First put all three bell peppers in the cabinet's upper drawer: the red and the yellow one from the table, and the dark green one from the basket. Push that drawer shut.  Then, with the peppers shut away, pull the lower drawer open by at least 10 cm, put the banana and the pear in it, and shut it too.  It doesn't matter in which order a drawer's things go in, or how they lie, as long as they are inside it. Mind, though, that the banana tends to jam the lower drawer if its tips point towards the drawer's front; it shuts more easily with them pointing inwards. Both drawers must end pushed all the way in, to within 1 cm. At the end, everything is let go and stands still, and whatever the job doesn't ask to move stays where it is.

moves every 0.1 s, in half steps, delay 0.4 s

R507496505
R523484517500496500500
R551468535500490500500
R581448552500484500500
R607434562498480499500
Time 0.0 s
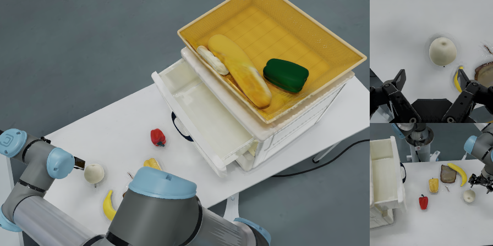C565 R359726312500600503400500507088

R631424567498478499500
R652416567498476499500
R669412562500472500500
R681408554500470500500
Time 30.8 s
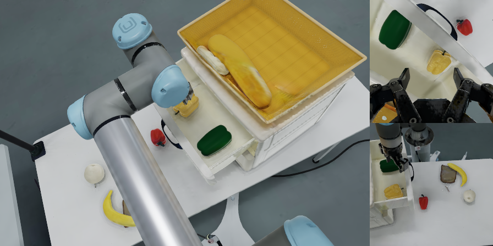C565 R460676345512599504596489475077

R450520468499466491500
R488504491499492497500
hold
hold
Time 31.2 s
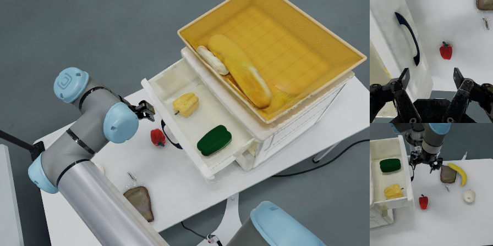C565 R435687332522597513592475530077

hold
R497514507
R488552525
R478606547
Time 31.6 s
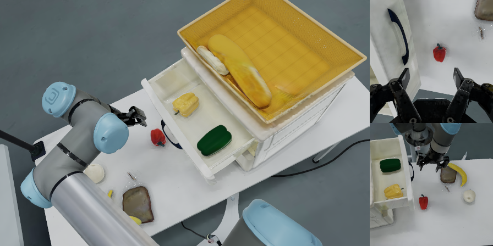C565 R431689329523596514588473538077

R474654563
R481682566
R492690561
R505680549
R511648534
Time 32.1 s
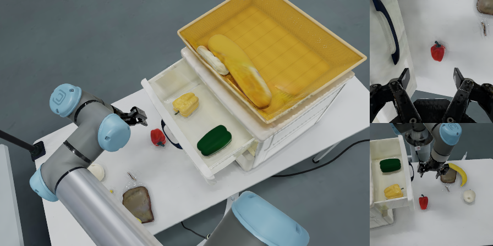C565 R428701335523596514588473538077

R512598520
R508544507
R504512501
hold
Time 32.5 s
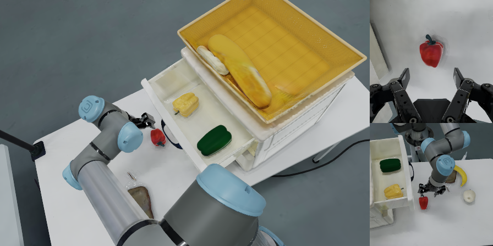C565 R426734345523596514588473538077

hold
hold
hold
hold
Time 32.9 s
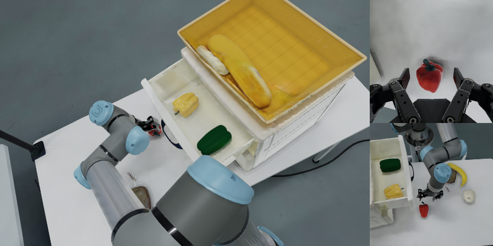C565 R427743347523596514588473538077

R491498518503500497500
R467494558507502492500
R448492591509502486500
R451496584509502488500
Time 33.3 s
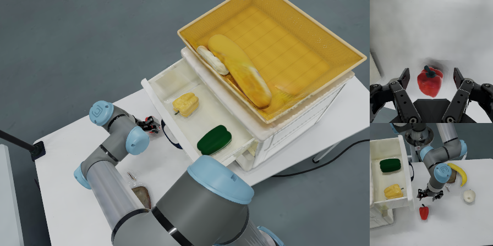C565 R427743347523596514588473538077

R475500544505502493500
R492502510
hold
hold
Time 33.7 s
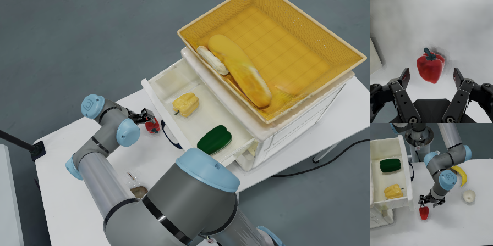C565 R421742360530594519587466536077

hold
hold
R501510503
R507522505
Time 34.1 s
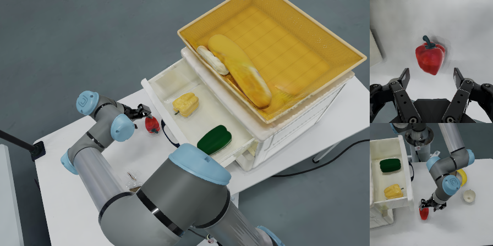C565 R420742361530593519587465535077

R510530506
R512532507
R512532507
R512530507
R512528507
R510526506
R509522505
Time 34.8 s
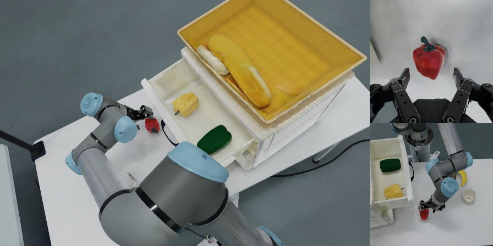C565 R421747362530593519587465535077

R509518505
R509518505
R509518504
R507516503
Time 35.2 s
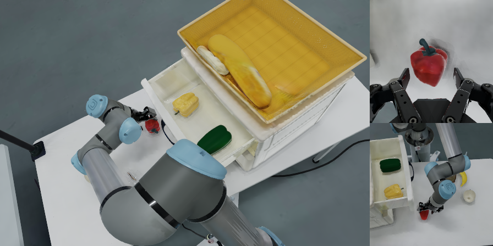C565 R423752363530593519587465535077

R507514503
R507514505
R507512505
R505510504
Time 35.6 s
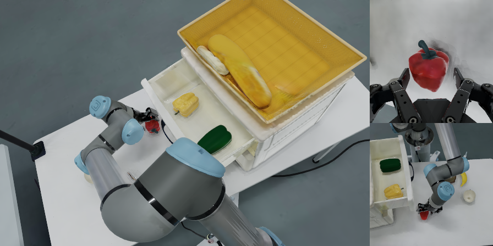C565 R424755364530593519587465535077

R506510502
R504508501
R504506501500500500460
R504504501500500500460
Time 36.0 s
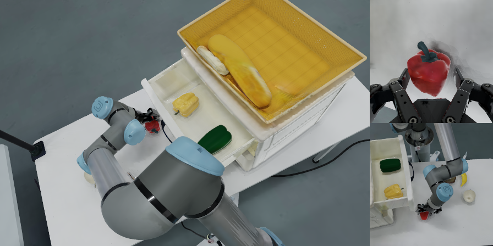C565 R425757365530593519587465535077

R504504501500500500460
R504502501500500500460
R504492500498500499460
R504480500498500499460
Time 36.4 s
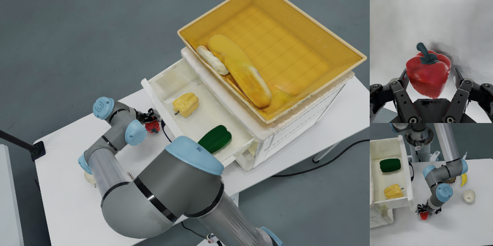C565 R425758365530593519587465535061

R503480499498500499460
R499486504
R499494502
R499496502
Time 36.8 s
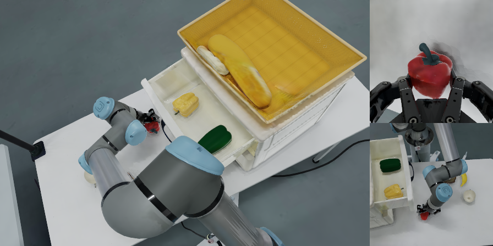C565 R425758365530593519587465535059

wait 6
R496484500502504501490
R485442501502514505490
R469384497505528510490
R459328489507540515490
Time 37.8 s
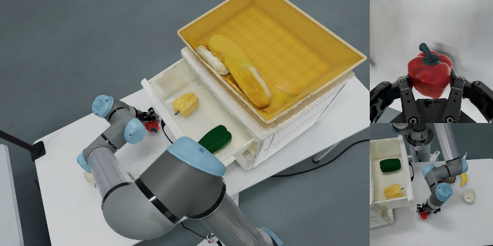C565 R425756365530593519587465535059

R462290475506550517490
R475268458505554519490
R489268444504554519490
R503290437504548517490
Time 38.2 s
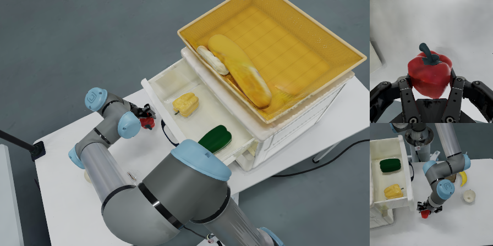C565 R421738364528595516593469521059

R510332442502540511490
R510394457502526507490
R503454480501512503490
R500490494
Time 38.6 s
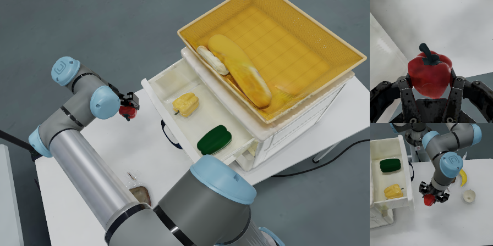C565 R419701357522597511597479491059

hold
hold
hold
hold
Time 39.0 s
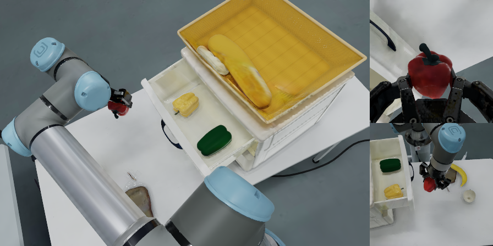C565 R420682350520598509596483476059

R571482504
R727446495499504502490
R710450493
R763446461499506502490
R712464448
R675470456
R544492485
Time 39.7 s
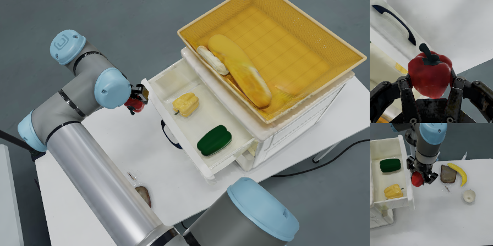C565 R442677350519598509595483475059

hold
hold
hold
R500522504501508503490
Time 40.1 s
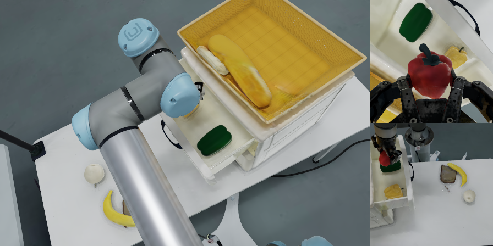C565 R475670343519598509595484473059

R499570513503526508490
R502632516504548512490
R506674511504562517490
R515684501504566519490
R518662492502560516490
R515610489500542511490
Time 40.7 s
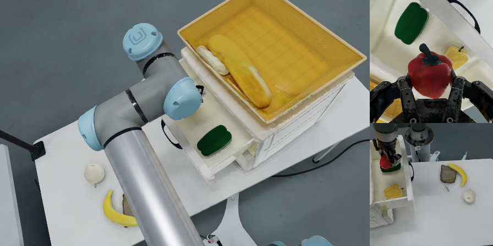C565 R475678344517598508592487464059

R507552492500520504490
R503514497
hold
hold
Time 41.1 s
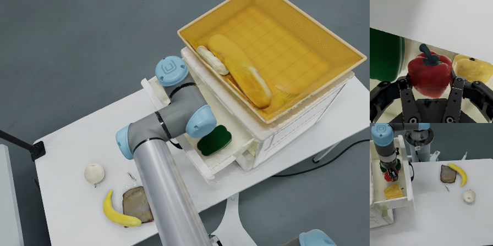C565 R477708344509599505573497431059

hold
R501506498
R500510500
R500512500
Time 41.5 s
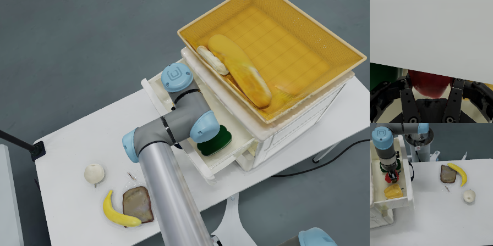C565 R478712344508600505569498427059

R500512500
R500512500
R500510500
R500510500500500500514
R500508500500500500509
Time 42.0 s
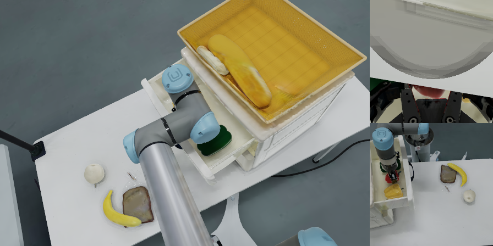C565 R478714344508600505569498427059

R500506500500500500509
hold
R500490500
R498478499
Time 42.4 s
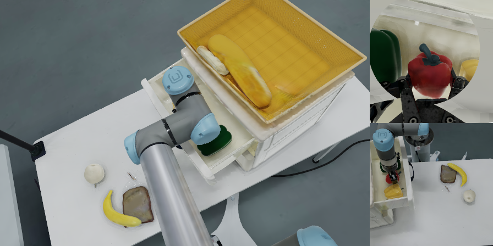C565 R478715344508600505569498427061

R498478499
R498488499
hold
hold
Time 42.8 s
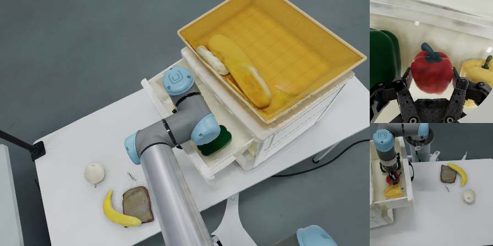C565 R478714344508600505569498427068

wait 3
R494478498
R480424484
R467360464
R464320443
R472326434499500502500
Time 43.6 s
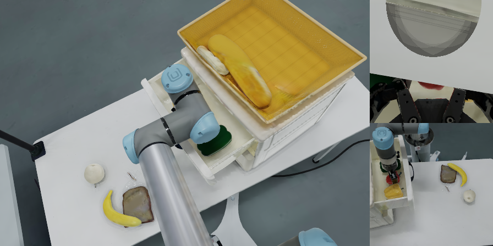C565 R478712343508600505569498427068

R485376445
R494444472
R498488493
hold
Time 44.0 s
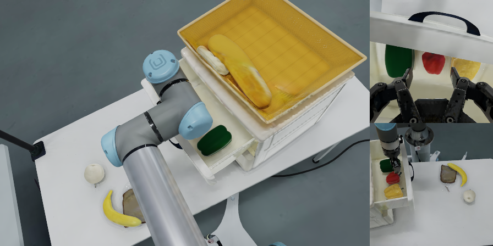C565 R472688336508600505569498427068

hold
hold
R488506487498492495500
R464520450491476484500
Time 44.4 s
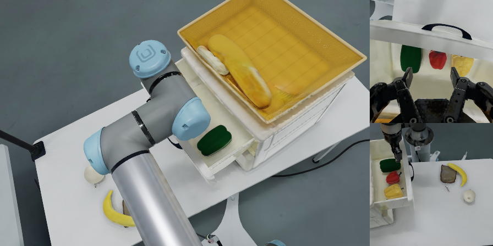C565 R471676331508600505569498427068

R438534404484454468500
R429538372482436457500
R439532369484430453500
R459522390489436457500
R478512429494456470500
R491504469499480487500
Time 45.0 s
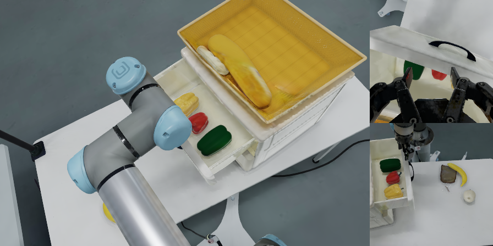C565 R463680320520598501580485442068

R499502491
R503500499
hold
hold
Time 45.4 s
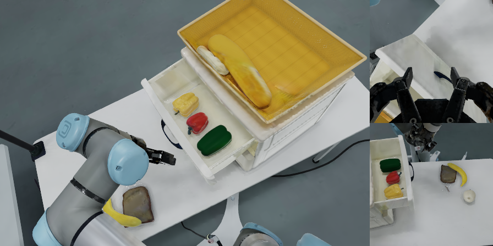C565 R456684302542591506589461475068

R504516501498490493500
R510558506498466478500
R521608512497438458500
R530638516494416444500
R534634517489410438500
R531610514490420443500
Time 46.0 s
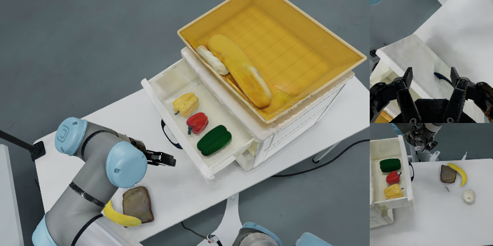C565 R457687302545589509588457482068

R522570510494446459500
R510532506497474480500
R503508503500494496500
hold
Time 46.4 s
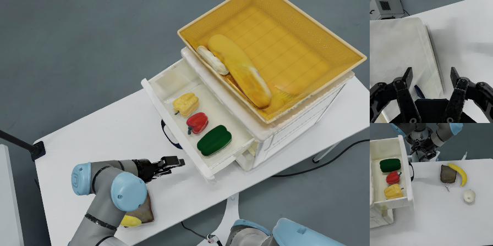C565 R462711305563569535564428527068

hold
hold
hold
R510500506500500500461
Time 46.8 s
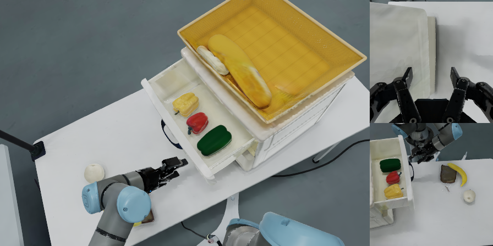C565 R464715305565564541554423534068

R521500512500500500461
R528498517500500500462
R527498519500500500478
R527498519500500500493
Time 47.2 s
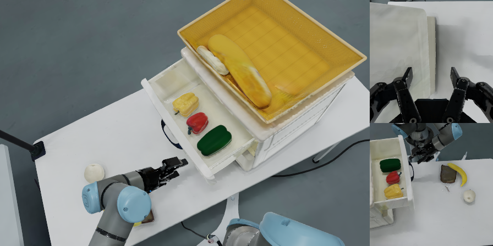C565 R464715306565564541555424534067

R527500519
R528500517
R528500517
R527498519
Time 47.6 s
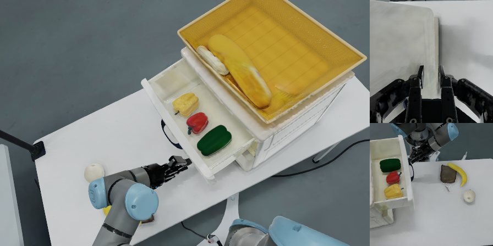C565 R469715309565565541555424534028

R527498519
R527498519
R530500518
R530500518
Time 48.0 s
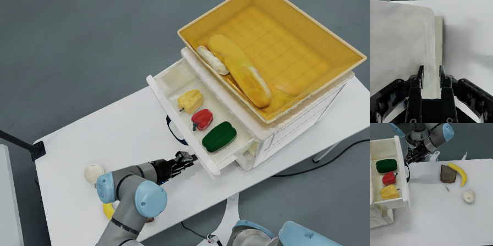C565 R474715312565565541555424534029

R529498520
R527498519
R527498519
R528500517
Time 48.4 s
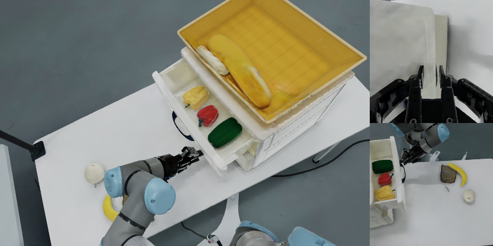C565 R479715315565565541555424534029

R528498517
R528498517
R527498519
R527500519
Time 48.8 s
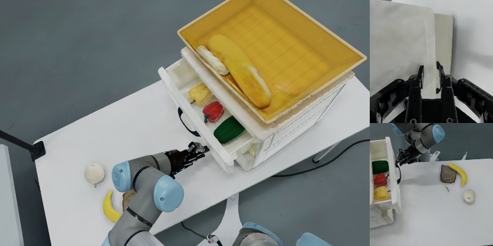C565 R483715318565565541555424534029

R525500518
R524500516
R523500513
R519500512
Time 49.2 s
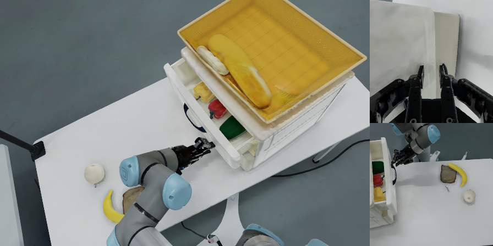C565 R489714322564565541555424534029

R514500509
R512500509
R512500509
R514500509
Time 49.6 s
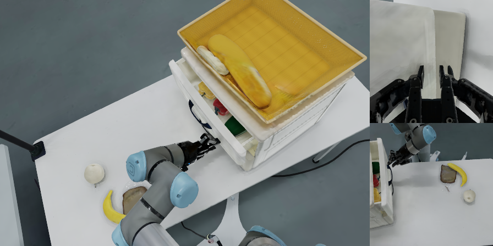C565 R493714324564565541555424534029

R512500507
R510500506
R509500505
R509500505
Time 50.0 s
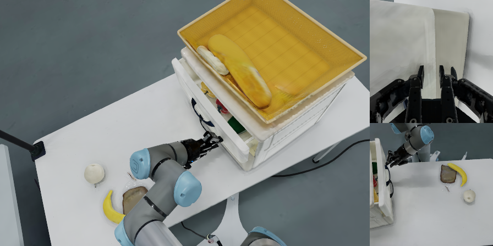C565 R495714326564565541555424534029

R509500505
R509500505
R507500505
R504502501
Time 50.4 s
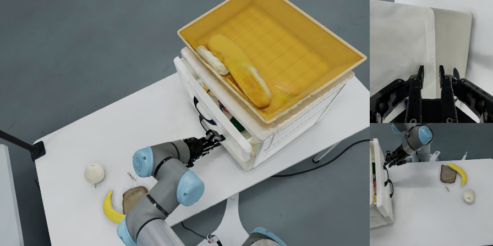C565 R496714327564565541555424534029

hold
R493494495
R486484492
R485484494
